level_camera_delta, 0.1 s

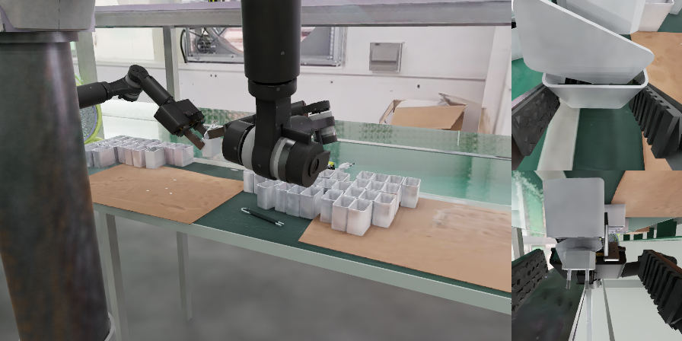R -96 250 1090, -87 30 38, -40 -2 -91, 77. L -144 290 1133, 70 64 -30, -40 0 -92, 55. Camera 366, 0 32 95, 100 0 0

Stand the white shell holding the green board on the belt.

R547499495496501491501 L521507532500492500489
